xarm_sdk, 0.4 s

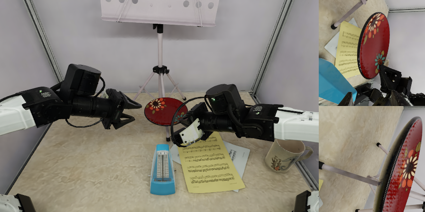R 264 -71 232, 58 63 -53, 35 39 85, 4. L 250 88 285, 42 -74 -52, 26 -45 85, 42. Camera -181 6 666, 77 1 -64, 0 -100 -1
right.set_servo_cartesian([264.4, -70.6, 231.8, 121.7, 0.4, 137.6])
right.set_gripper_position(35)
left.set_servo_cartesian([250.5, 88.2, 285.2, 121.5, 0.5, 29.6])
left.set_gripper_position(381)

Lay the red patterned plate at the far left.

right.set_gripper_position(0)
left.set_servo_cartesian([271.6, 73.7, 248.7, 121.4, 0.4, 29.6])
left.set_gripper_position(384)
